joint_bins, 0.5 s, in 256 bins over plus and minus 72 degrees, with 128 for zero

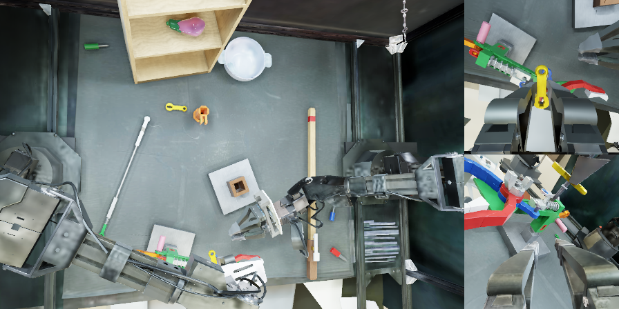R joints 7 15 44 -26 -57 -27, -145 8 134, -49 86 -10, 64 44 63, 18. L joints -26 17 -18 1 90 48, -188 69 205, 1 -2 -100, 26 -97 3, 11. Camera -4 200 850, 6 -26 -96, -1 -97 26

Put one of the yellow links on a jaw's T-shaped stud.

128 128 128 128 128 128 71 131 131 136 127 121 144 0
